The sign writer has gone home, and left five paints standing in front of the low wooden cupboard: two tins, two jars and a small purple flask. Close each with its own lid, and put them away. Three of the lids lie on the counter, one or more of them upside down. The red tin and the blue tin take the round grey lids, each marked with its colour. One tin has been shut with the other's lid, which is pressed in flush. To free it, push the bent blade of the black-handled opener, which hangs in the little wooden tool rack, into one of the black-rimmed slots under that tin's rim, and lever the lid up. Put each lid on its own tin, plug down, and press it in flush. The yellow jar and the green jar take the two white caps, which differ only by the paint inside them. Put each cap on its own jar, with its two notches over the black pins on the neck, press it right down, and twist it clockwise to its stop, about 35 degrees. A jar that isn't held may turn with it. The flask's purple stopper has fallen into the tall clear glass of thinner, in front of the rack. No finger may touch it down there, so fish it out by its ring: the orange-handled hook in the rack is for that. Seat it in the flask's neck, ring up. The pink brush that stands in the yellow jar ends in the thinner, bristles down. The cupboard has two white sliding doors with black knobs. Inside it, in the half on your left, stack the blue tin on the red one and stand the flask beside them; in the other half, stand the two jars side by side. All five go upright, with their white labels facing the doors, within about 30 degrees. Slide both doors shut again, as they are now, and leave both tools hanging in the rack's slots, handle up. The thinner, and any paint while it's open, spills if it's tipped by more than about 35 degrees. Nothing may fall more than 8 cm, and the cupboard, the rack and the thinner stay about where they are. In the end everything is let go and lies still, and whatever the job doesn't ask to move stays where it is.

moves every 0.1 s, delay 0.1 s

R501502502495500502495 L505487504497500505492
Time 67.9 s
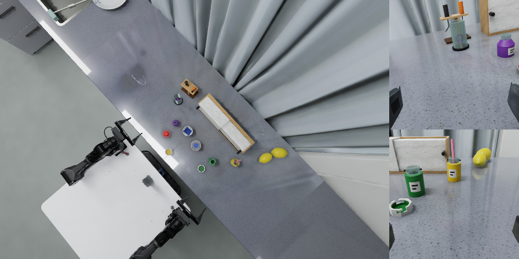C585 R505807181571511570570496429104 L414811289578514561559514421105

R502504503490499505495 L510474507494500510492
R502504504487499506500 L512461509494500511500
R502498505487498505500 L519448512496501509491
R502495506488497504500 L524449515496503508491
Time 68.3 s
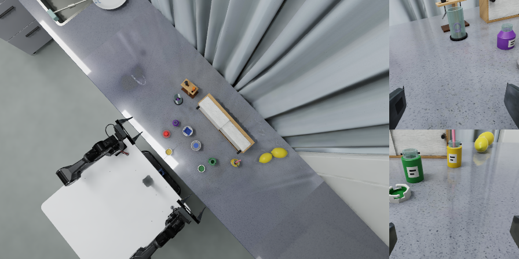C585 R505811182569523568571494430100 L417809291576530558557514419095

R502495507488497504500 L527452517496504508495
R501494506492497502500 L520462512498503504500
R501493507492496502491 L523465513497504502493
R500494509491495503491 L528465516496506502493
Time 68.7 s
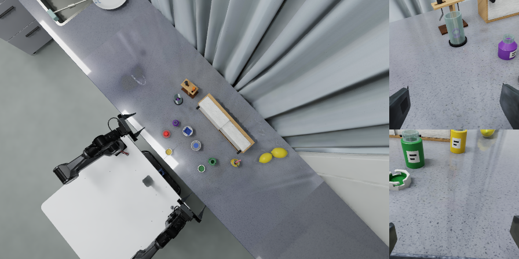C585 R506813183566536567574490433098 L423800295573542555553516417087

R500494510489494504500 L534461520496507502500
R501493508492495502500 L527465514498506499500
R501494509493494502495 L528468514497506498493
R501494510492493502495 L531470516497507499493
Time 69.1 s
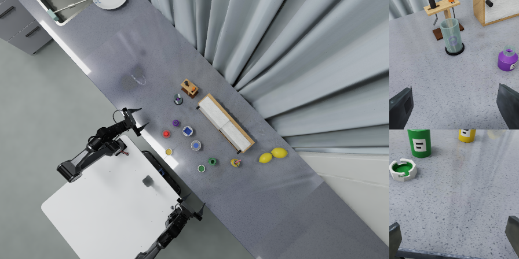C585 R505813185560546566578487438090 L432794301573549548547515413081

R500494512491491504500 L537467520496508499500
R500493510494493503500 L528470514498506497500
R500493511495492503495 L528472514498507496493
R500493514495490504495 L531473516497508496493
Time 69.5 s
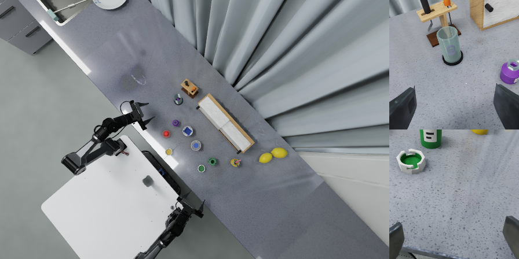C585 R504814188553554565582485445085 L441792308573555541542512410074

R500493516494488505500 L537470520497509495500
R499492514496490504500 L528471512498507495500
R498492516498490505494 L527472512498508494493
R497493518498489506494 L530472515498509493493
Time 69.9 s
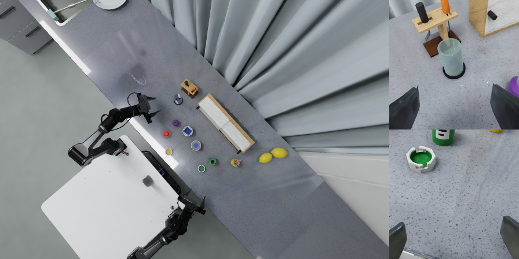C585 R505813192544561566588485455081 L450792317574559534536509407068

R497492520497487507500 L535472519498510492500
R496492516499490505500 L527471510499508492500
R496491517500489505495 L526471510499509491494
R496491520501487506495 L529470512499510490494
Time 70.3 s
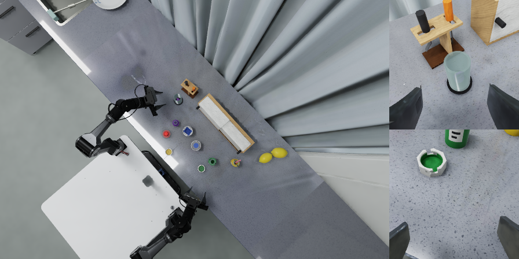C585 R506813196535565567592487464075 L458794325575560528530506405062

R496489524501484507500 L533470517499512489500
R495490520502488506500 L526467508500510489500
R495488521504487506494 L525467508500510488493
R495488523505486507494 L527466510501511487493
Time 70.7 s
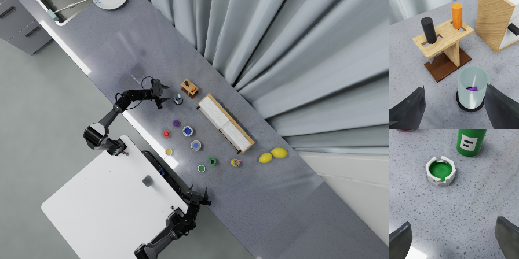C585 R507812201525568569596490475071 L466797335578560521524503403056

R496485526506483507500 L530467515501512486500
R494486521506487506500 L523463505501511487500
R494484521507487505494 L522462505502511486494
R495483522509486505494 L522460505502511484494
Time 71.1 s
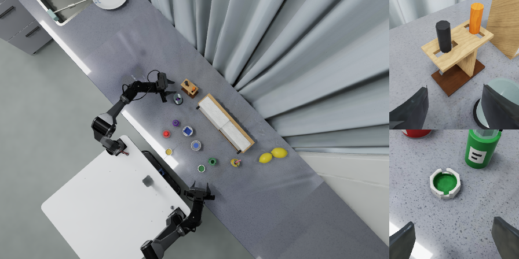C585 R510812207515568571599494485065 L472803344580558516519500402050

R495482523510486505500 L522459506503512483500
R493482521510486505500 L520457502502511484500
R491482517509488505500 L516451496503510485500
R491481517510489505495 L512444487503509486500
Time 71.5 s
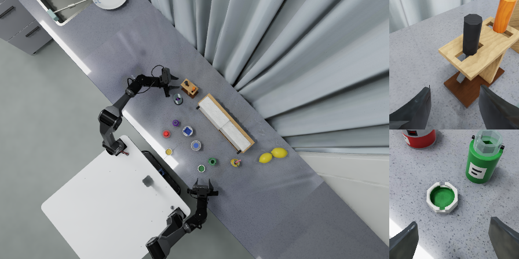C585 R513811212508566575600496493061 L477809353583554512515499401046

R492480517510489505495 L509439481503508487500
R492479516511489504500 L508437479503508487500
R491479515511489504500 L507438479503508487500
R489479515511490504500 L507438479503507487500
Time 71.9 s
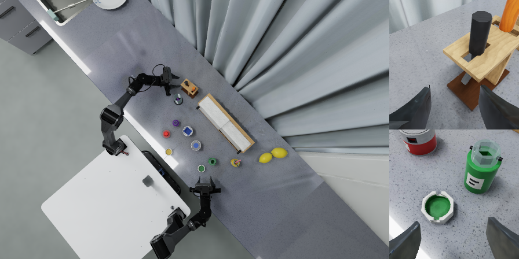C585 R515811215504564577600496498056 L478810354584554512514499401046

R489478515511490504500 L507439479503507487500
R489477514511490504500 L506445480503506489500
R487477513511490504500 L503457483502505492500
R485477511510491504500 L502475488501504495500
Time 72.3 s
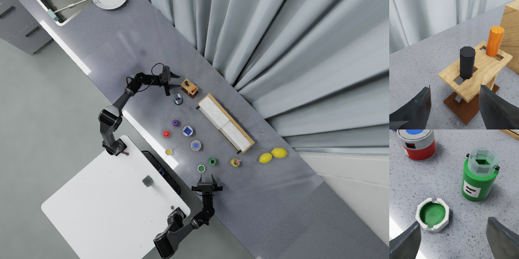C585 R517811217501562578600496502056 L479799352588546510511500401046

R484477509509492504500 L501491493499503498500
R483477508509492504500 L500500497
R483478507509492505500
R483478507509493505500 L500502501
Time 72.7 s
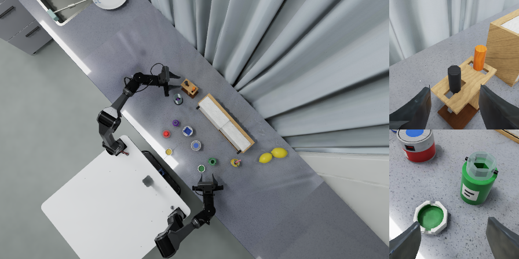C585 R518811218500561579600496503056 L480794349590544507508500400046

R483477507509493505500 L500502501
R484481506508493504500 L500502501
R485485504505494503500 L500502501
R488490502504495502500
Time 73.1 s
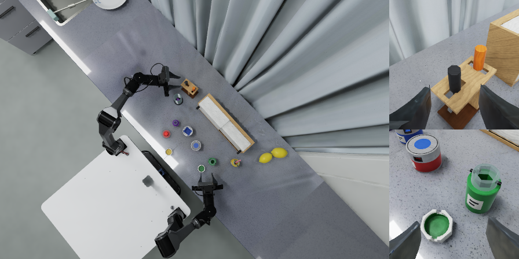C585 R516807219496557582600499505056 L480794349590544507508500400046

R491494501502497501500
R494497500
R497499500
R498501500
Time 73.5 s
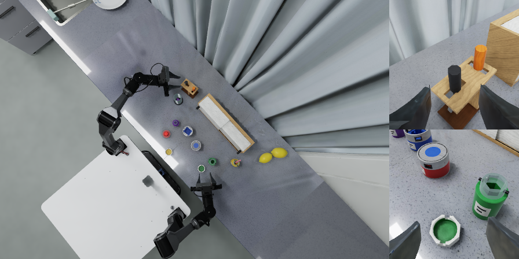C585 R514805219494555583600499508056 L480794349590544507508500400046

hold
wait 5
L513505501500499500500
L526511501500498500500
L528515501500498501500
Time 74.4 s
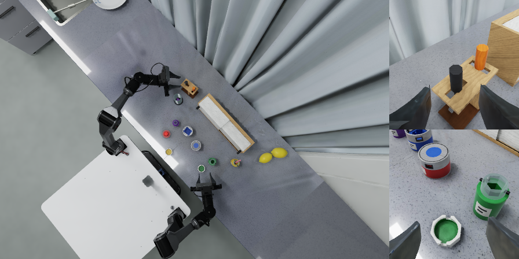C585 R514805219493555583600499508056 L481795350590544507508500400046

L527516500
L521511500
L517506501
L510500499
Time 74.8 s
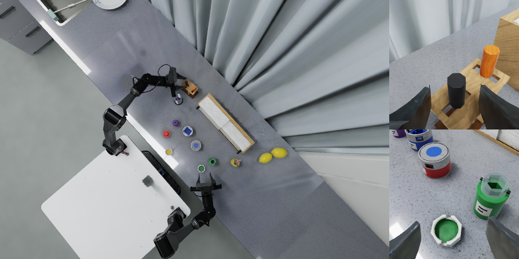C585 R514805219493555583600499508056 L489801350589545508509499400046

L505496497501501499500
L502495497
L502495498
L502495498
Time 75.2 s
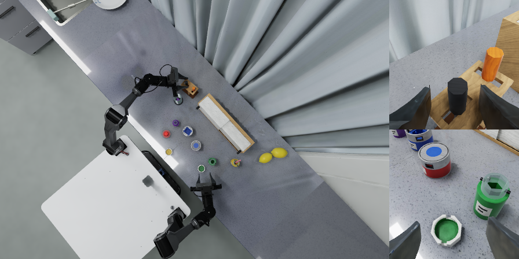C585 R514805219493555583600499508056 L490802350589545508509499400046

L501495498
L501496498
L501496498
L501497498
L501497498
L500497499
L500497499
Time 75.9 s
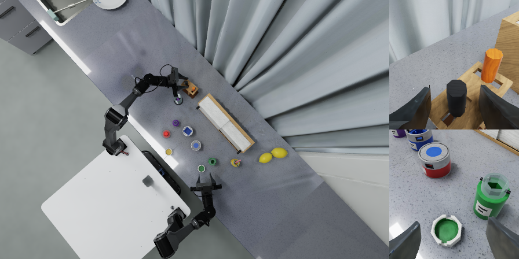C585 R514805219493555583600499508056 L491802350589544507509499400046

L500497500501500500460
L500498500501500500460
L500498500501500500470
L500499500501500500486
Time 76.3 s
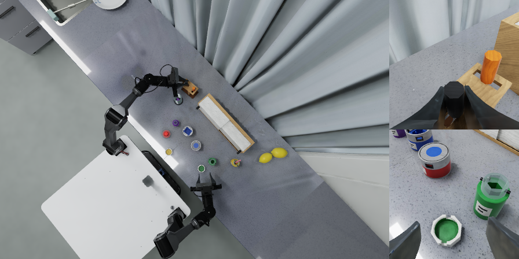C585 R514805219493555583600499508056 L491801350589544508509499400016

L500500500500500500486
L500500500500501500486
L502486494
L504473489500502500490
L503460490
L502453493499501501490
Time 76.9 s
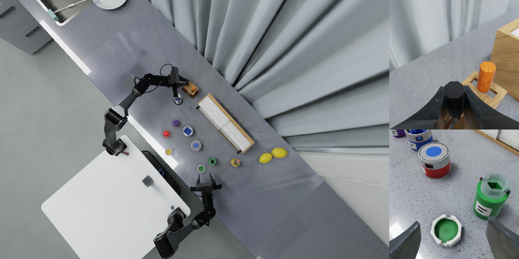C585 R514805219493555583600499508056 L492796349590543507508501400015

L500468500
L499486504499497501490
L499502506498496501490
L500507507499497501490
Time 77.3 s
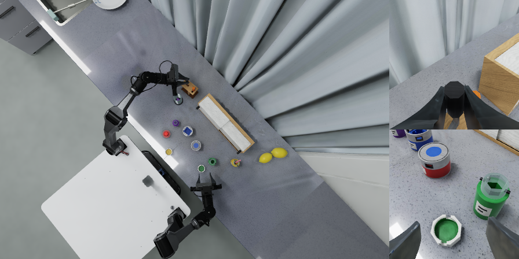C585 R514805219493555583600499508056 L492784347590543505505501400015

L491493489503500502490
L482479472507502504490
L488480461509505505490
L500488458509507505490
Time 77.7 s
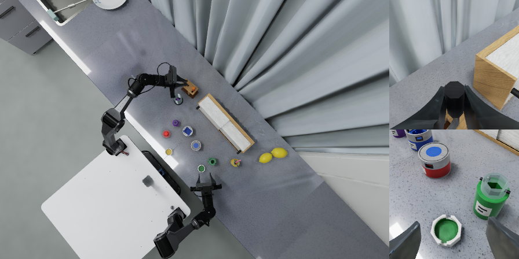C585 R514805219493555583600499508056 L489779341589545505503505400015

L508502463507506505490
L512515467505506506490
L513519469505506506490
L515518470506506506490
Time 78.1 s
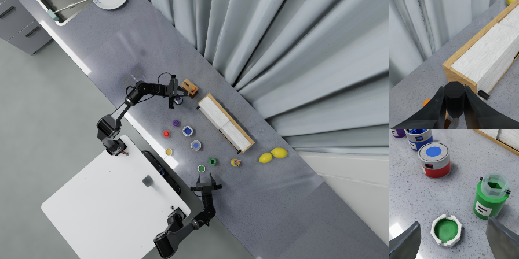C585 R514805219493555583600499508056 L491776325587549499491513401015

L511515483504503504490
L510515483505503504490
L511516479505504504490
L512517474507505505490
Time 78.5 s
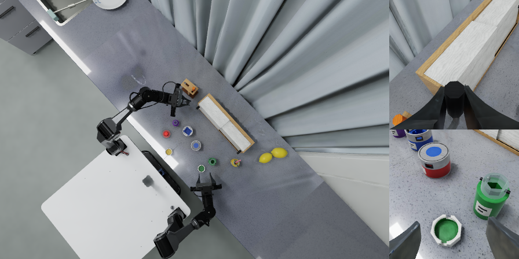C585 R514805219493555583600499508056 L494778314584553493481517403015

L510515483505503504490
L509515482505503503490
L509517478506504503490
L510518473507505504490
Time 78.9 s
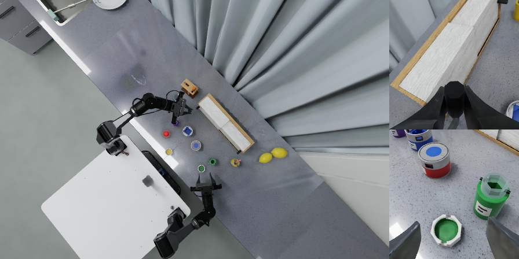C585 R514805219494555583600499508056 L496780303582557488471521407016

L509516482506503503490
L507516482506504503490
L507517478507505503490
L507518472509506504490
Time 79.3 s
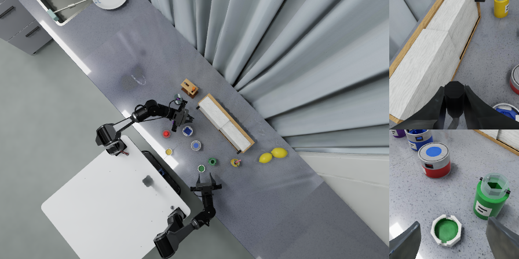C585 R514805219494555583600499508056 L497782291578560483462525411016

L507516482507503503490
L506515482507504502490
L506516479508505502490
L507517473509507502490
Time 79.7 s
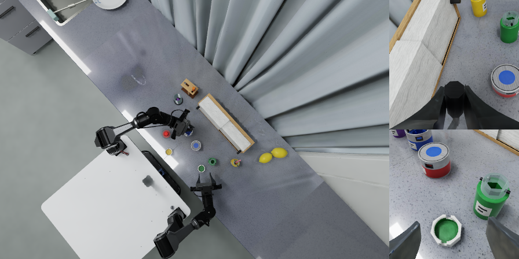C585 R514805219493555583600499508056 L498784280575563479452529417016

L507516482507504502490
L506516482507504501490
L505516478509506501490
L504517471510508501490
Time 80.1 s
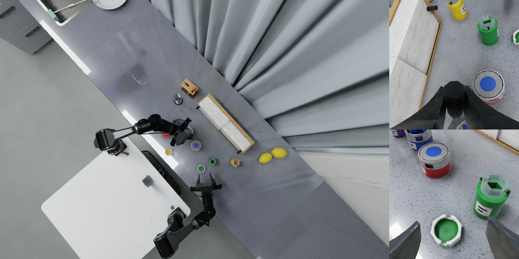C585 R514805219494555583600499508056 L497785269571566475443533425016

L505515481508505501490
L504515482508505501490
L503516478509506500490
L502518471511508500490
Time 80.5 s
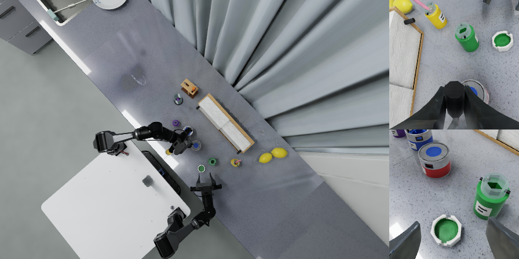C585 R514805219494555583600499508056 L496787258567569472434537434016

L504516481509505500490
L504515482509506499490
L502516478510507499490
L501517472511509499490
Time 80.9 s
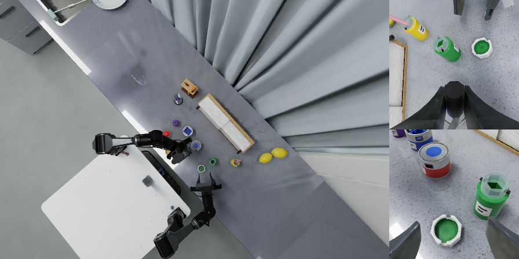C585 R514805219494555583600499508056 L493789247563571469427541445016

L504523470512509499490
L508529471512509499490
L512533473513509499490
L521537486511505498490
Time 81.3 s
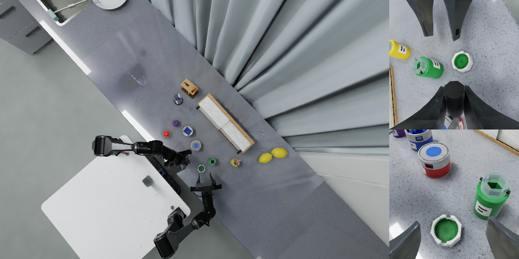C585 R514805219494555583600499508056 L491792233559574467420546460016

L528539498509501498490
L530537506508499498490
L528533509507498498490
L524526507507498498490
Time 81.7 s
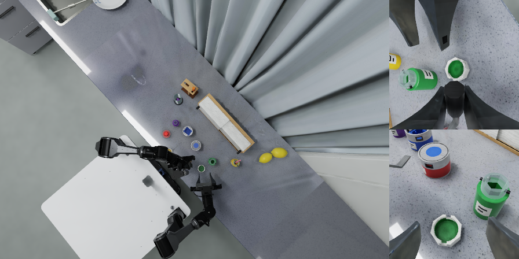C585 R514805219494555583600499508056 L495800229557576468418547467016

L519520510505498497490
L515517512504497497490
L513516515504497497490
L511518515503496498490
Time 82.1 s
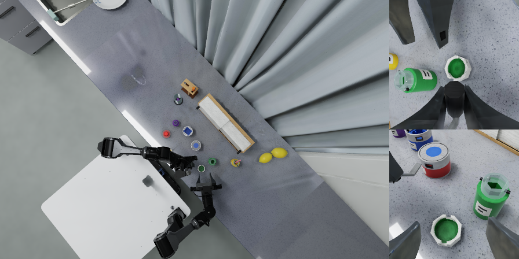C585 R514805219494555583600499508056 L497803230557576470418549469016

L510518516503496498490
L510517517502496498490
L510514516502497498490
L510511513502497498490
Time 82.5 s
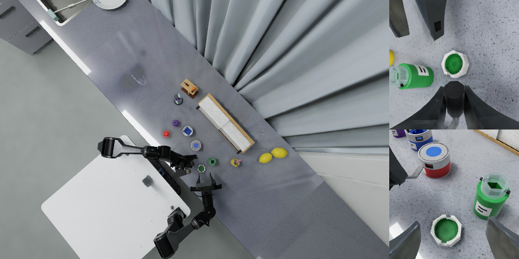C585 R514805219494555583600499508056 L497806231557577470418548468016

L510510511503497498490
L509510510503497498490
L509510510503497498490
L509510510503497498490
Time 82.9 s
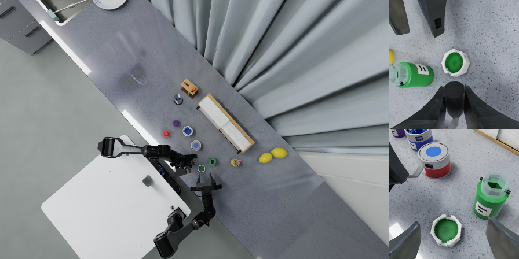C585 R514805219494555583600499508056 L497806232557576470418548468016

L508509509503497498490
L506508507502498500490
L503507505
L502503502
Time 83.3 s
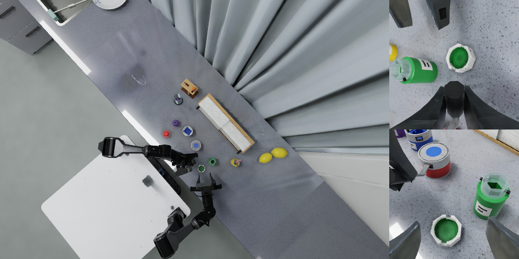C585 R514805219494555583600499508056 L499808234559576472420550467016

L501500501
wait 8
L499501502
L498503504
L498505505
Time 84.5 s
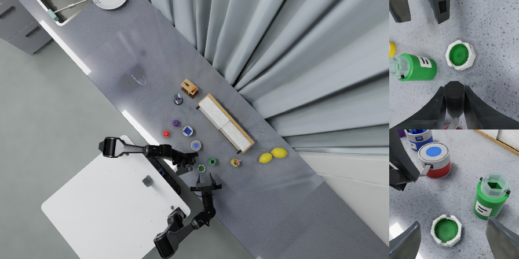C585 R514805219494555583600499508056 L499809235559576473420550467016

L498504503
L497503500
L498502500
L498502500
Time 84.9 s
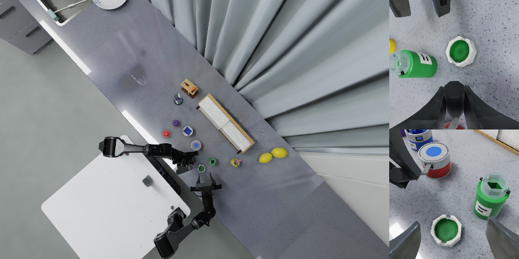C585 R514805219494555583600499508056 L499810236559576473420550467016

L498502500
L498502500
L498501500
hold
hold
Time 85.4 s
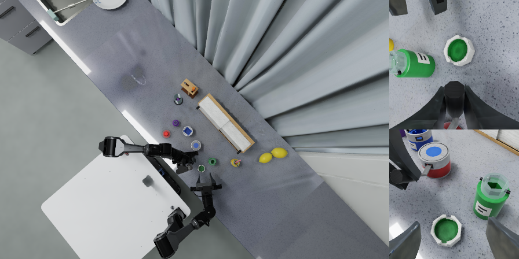C585 R514805219494555583600499508056 L499811236558577473420550467016

L499498499
L499498499
L499498499
hold
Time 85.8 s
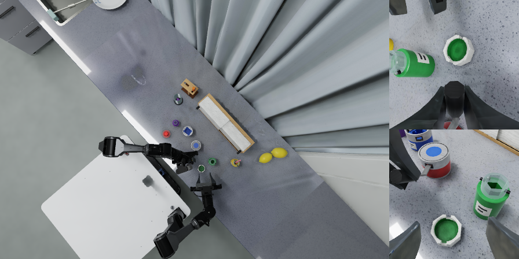C585 R514805219494555583600499508056 L499811236558577473420550467016

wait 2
L500501500
L500502501
L499503501
L499504502
L500506503
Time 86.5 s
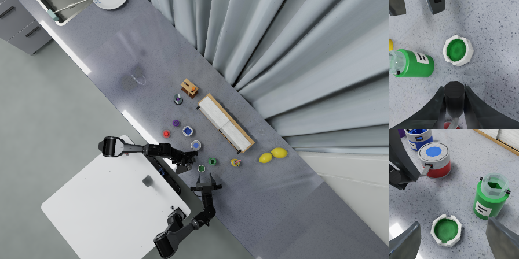C585 R514805219494555583600499508056 L498811236559576473420550467016

L502508503
L502507503
L502506503
L501503502
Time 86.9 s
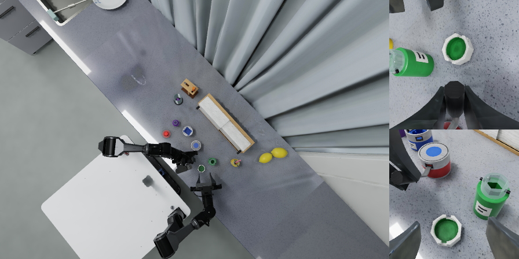C585 R514805219494555583600499508056 L498812236559576473420551467016

L500501502
L500503503
L501504505500501503490
L501504507
L502504508
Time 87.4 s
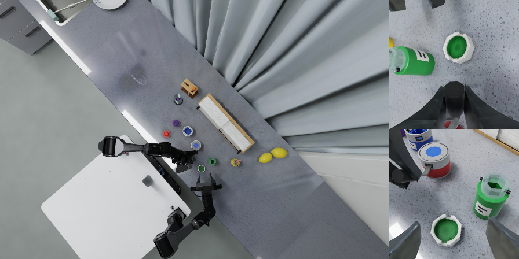C585 R514805219494555583600499508056 L499811237559576473420551468016

L502503507500500501490
L503502507
L502502506
L502502505
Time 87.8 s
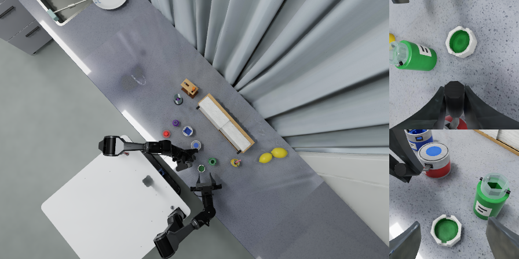C585 R514805219494555583600499508056 L499811240559576473420550467016

L502502503
L502502501
L502502501
L502502501
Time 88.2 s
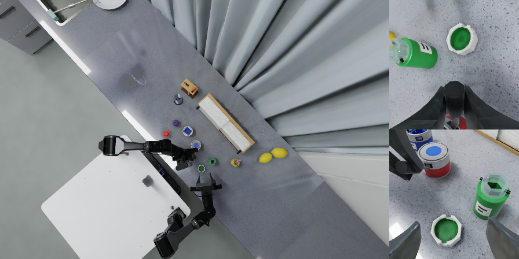C585 R514805219494555583600499508056 L499811240559576473420550467016

L501502500
hold
hold
hold
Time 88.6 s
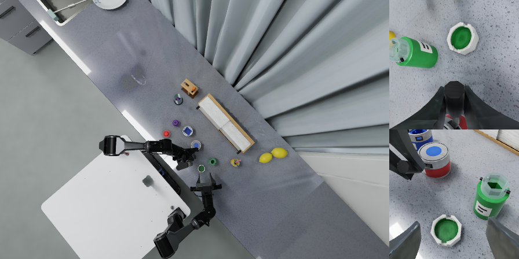C585 R514805219494555583600499508056 L499811241558576473420550468016

L500501498504499498490
L500500496508499496490
L499501496510499496490
L498501495511499496490
L498501495511499496490
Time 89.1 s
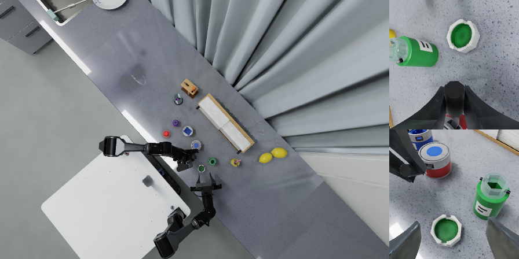C585 R514805219494555583600499508056 L500812240560577479421554471016

L498501495512500495490
L498501495512500495490
L498501495512501495490
L498503495512501496490
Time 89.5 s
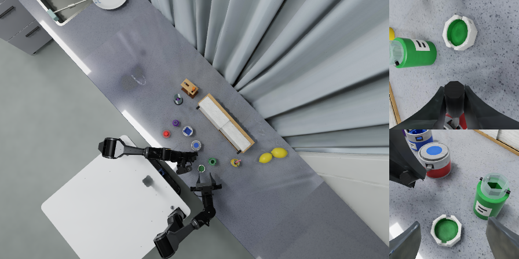C585 R514805219494555583600499508056 L500814239562577488423559477016

L499506496512501496490
L499506497512500496490
L500505498513501496490
L498506499513501497490
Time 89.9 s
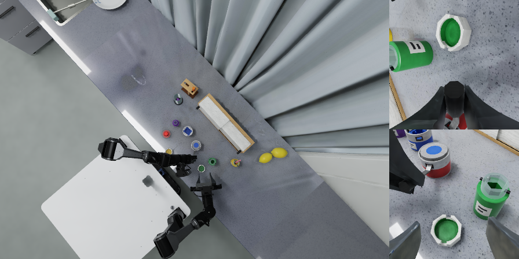C585 R514805219494555583600499508056 L499816238564577497424563484016

L497507500514501497490
L498507501515501497490
L499507501515501497490
L499506502515501497490
